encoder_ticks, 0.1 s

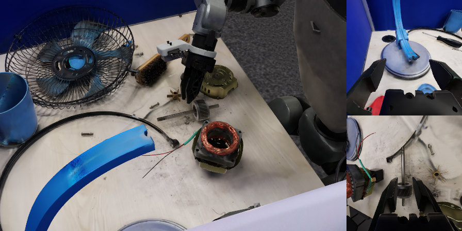R joints -11 -35 -10 -23 111 70 -44, 218 -129 51, 43 44 -79, -1 -87 -49, 26. L joints -4 7 32 -30 -2 37 -43, 287 222 86, 93 -23 -30, -22 -97 5, 82. Camera 418 430 668, -19 -63 -75, -96 29 0
1927,1646,1933,1789,3316,2848,1542,26,2007,2128,2414,1706,2028,2468,1553,82

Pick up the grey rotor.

1914,1665,1946,1799,3285,2849,1556,26,2007,2128,2414,1706,2028,2468,1553,82
